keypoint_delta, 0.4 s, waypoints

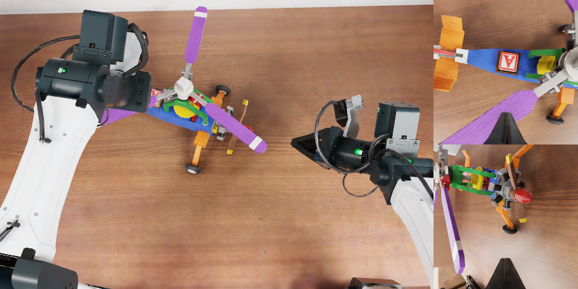R 153 731 282, -77 49 40, 54 84 1, 0. L -159 663 360, 7 89 45, 99 1 -17, 0. Camera 904, -1 93 36, 100 1 0

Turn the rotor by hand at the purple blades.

R500500500500500500500500500 L498515508498503495498503494
